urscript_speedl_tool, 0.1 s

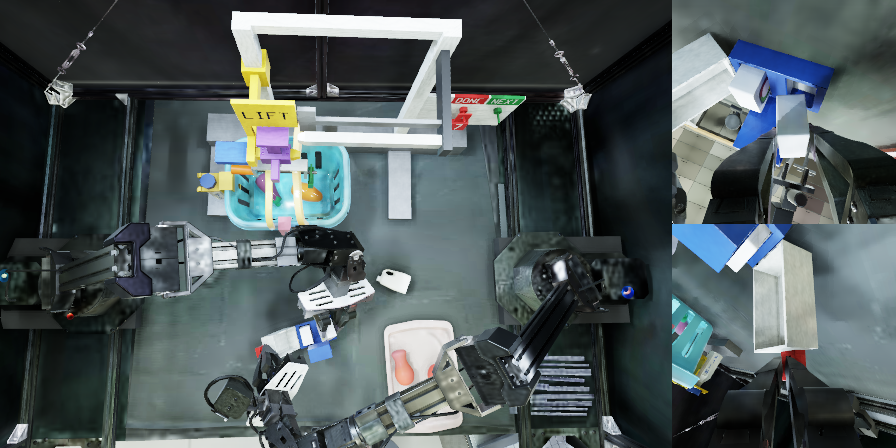R -106 802 -138, -37 70 61, -52 38 -76, 0. L 14 841 -93, -17 70 -70, 88 42 21, 20. Camera 899, 3 99 14, 100 -3 0

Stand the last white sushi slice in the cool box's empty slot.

speedl(in_tool([0.000, 0.000, 0.000, 0.00, 0.00, 0.00]), a=5) # right
rq_move(255) # right
speedl(in_tool([0.002, 0.011, 0.007, 0.00, 0.00, 0.00]), a=5) # left
rq_move(255) # left
